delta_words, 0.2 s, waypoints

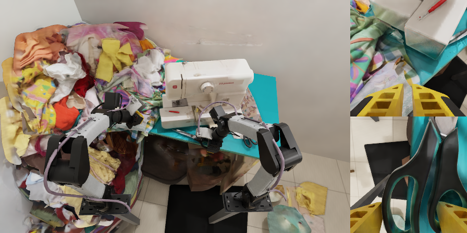R 192 868 418, -23 97 2, 15 1 99, 56. L -155 766 510, 60 67 43, 60 -4 -80, 8. Camera 888, 1 83 56, 100 -2 0

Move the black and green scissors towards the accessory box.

R right 1 down 2 near 2 tipaway 0 close 40 L right 30 down 16 away 11 tipaway 3 cw 9 tipright 2 close 7
